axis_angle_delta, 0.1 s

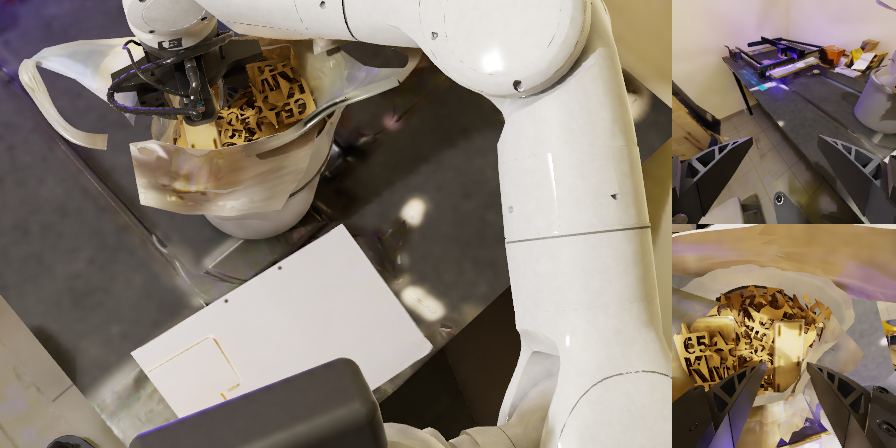R 492 -47 230, 0 0 -100, 7 100 0, 49. L 361 315 213, 80 -19 -57, -24 -97 -2, 90. Camera 0 -6 1106, 33 -14 -93, -35 -94 2

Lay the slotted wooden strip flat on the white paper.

right position: -0.1 0.0 -0.4; rotation: 0.73 0.58 0.36 0.1; gripper: 4.8
